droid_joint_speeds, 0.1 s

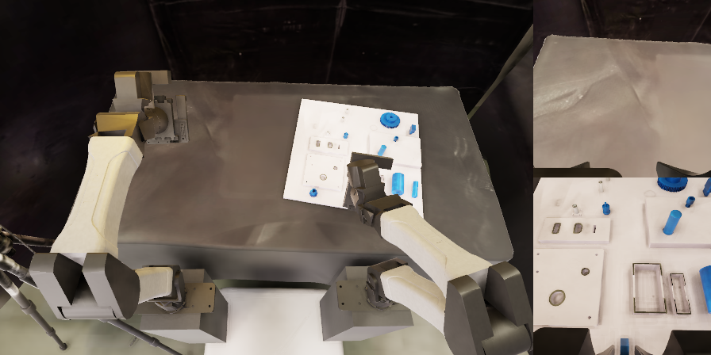R joints 17 58 24 -14 19 21, 244 -220 31, 69 -14 -71, -21 -98 0, 21. L joints -1 73 72 -43 -1 -1, 333 248 212, 72 0 -69, 0 -100 0, 73. Camera -145 14 821, 51 0 -86, -1 -100 -1

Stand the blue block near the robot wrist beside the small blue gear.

[-0.06, -0.13, 0.30, -0.39, -0.03, -0.04, 0.70, 0.00, 0.00, 0.00, 0.00, 0.00, 0.00, 0.01]
